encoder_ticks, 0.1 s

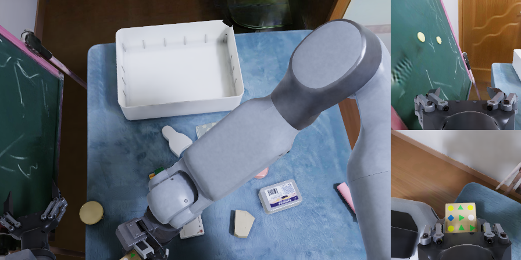R joints -143 -73 78 108 75 -22 -11, 299 93 45, -9 45 -89, 98 19 0, 56. L joints 77 -74 -30 -115 -14 25 -1, 535 219 132, 94 -13 -30, -14 -99 0, 90. Camera 127 22 1016, 39 -19 -90, -44 -90 0
419,1215,2935,3279,2897,1793,1917,56,2921,1205,1712,739,1883,2337,2033,90

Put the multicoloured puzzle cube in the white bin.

457,1230,2953,3307,2917,1775,1903,15,2921,1205,1712,739,1883,2337,2033,90
